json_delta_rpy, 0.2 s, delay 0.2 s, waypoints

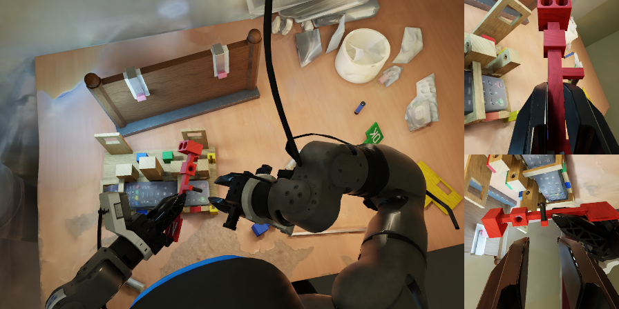R 215 -45 180, 51 46 -73, -73 68 -7, 22. L 242 14 126, 46 -85 -25, -42 -46 78, 12. Camera 90 -14 687, 32 -14 -94, -40 -92 0

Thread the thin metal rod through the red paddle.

{"right": {"position": {"x": -16.6, "y": -25.5, "z": 0.0}, "rotation": {"roll": 6.2, "pitch": 12.3, "yaw": -14.4}, "grip": 0.29}, "left": {"position": {"x": 6.8, "y": -9.5, "z": -14.0}, "rotation": {"roll": 17.4, "pitch": -7.0, "yaw": 4.8}, "grip": 0.00}}
